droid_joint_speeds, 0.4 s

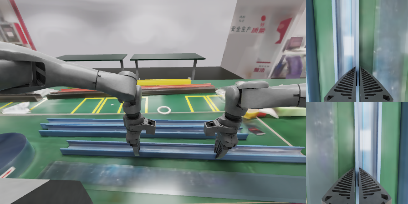R joints 5 -69 -109 -124 12 -55 63, 169 -276 32, 0 0 -100, 100 -2 0, 7. L joints -12 40 112 -116 -44 66 -40, 178 125 34, 0 0 -100, -100 2 0, 7. Base. Camera -240 30 576, 87 3 -50, 2 -100 -1

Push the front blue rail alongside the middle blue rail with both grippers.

[0.05, -0.01, -0.01, -0.02, 0.00, -0.01, 0.04, 1.00, -0.05, 0.00, 0.00, -0.02, 0.00, 0.01, -0.04, 1.00, 0.000, 0.000, 0.000]
